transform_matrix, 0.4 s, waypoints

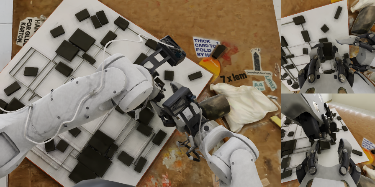R 445 41 99, 44 85 -29, 89 -46 0, 66. L 462 66 100, 36 -19 -91, -47 -88 0, 26. Camera 184 4 981, 27 10 -96, 35 -94 0
right matrix: 0.132 0.887 0.443 0.445 0.254 -0.462 0.850 0.041 0.958 0.000 -0.286 0.099; gripper: 0.066
left matrix: 0.807 -0.469 0.360 0.462 -0.429 -0.883 -0.189 0.066 0.407 -0.002 -0.913 0.100; gripper: 0.026

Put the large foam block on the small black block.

right matrix: 0.133 0.886 0.444 0.447 0.255 -0.464 0.848 0.043 0.958 0.001 -0.287 0.100; gripper: 0.065
left matrix: 0.806 -0.468 0.362 0.458 -0.427 -0.884 -0.191 0.059 0.409 -0.001 -0.912 0.102; gripper: 0.016
